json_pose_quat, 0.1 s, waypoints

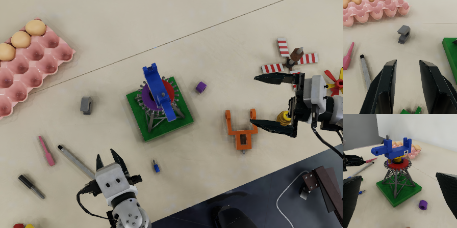R 287 -171 194, 49 87 -5, 87 -49 -1, 81. L 304 141 82, 95 10 -31, 10 -100 -3, 25. Camera 141 53 829, 26 -9 -96, -33 -94 0
{"right": {"position": [0.287, -0.171, 0.194], "rotation": [0.352, -0.626, -0.365, -0.592], "gripper": 0.081}, "left": {"position": [0.304, 0.141, 0.082], "rotation": [0.039, -0.809, -0.031, -0.586], "gripper": 0.025}}

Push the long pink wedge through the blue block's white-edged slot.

{"right": {"position": [0.287, -0.171, 0.195], "rotation": [0.350, -0.627, -0.367, -0.592], "gripper": 0.082}, "left": {"position": [0.314, 0.197, 0.059], "rotation": [0.038, -0.817, -0.039, -0.574], "gripper": 0.024}}
